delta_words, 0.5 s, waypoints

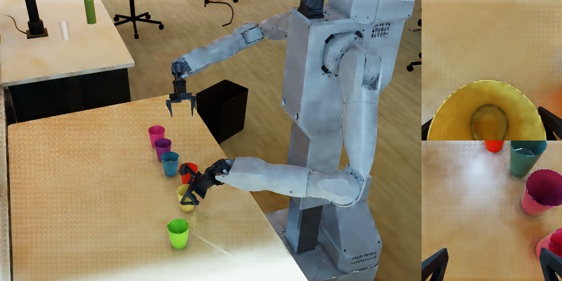R -130 1149 1892, 9 71 -70, -99 0 -13, 89. L -97 1245 1447, -68 71 16, 23 -1 97, 89. Base. Head 0 55. Camera 1306, 0 56 83, 100 0 0

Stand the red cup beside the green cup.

R right 0 tipaway 0 open 1 L right 3 up 60 away 8 tipleft 1 open 1
